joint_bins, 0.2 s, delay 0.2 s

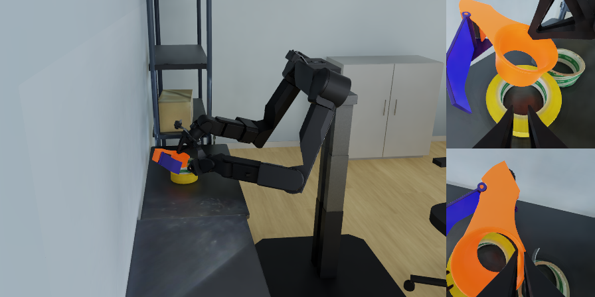R joints -30 4 29 -85 -7 -16 67, 565 -79 109, 70 7 -71, 19 -98 9, 7. L joints 23 -12 -26 78 23 -28 -30, 518 16 65, 58 -70 -42, -77 -64 0, 16. Camera 574 1780 796, -10 -93 -34, -99 11 0

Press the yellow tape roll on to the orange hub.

129 128 129 127 129 127 128 0 128 128 128 128 128 128 128 43
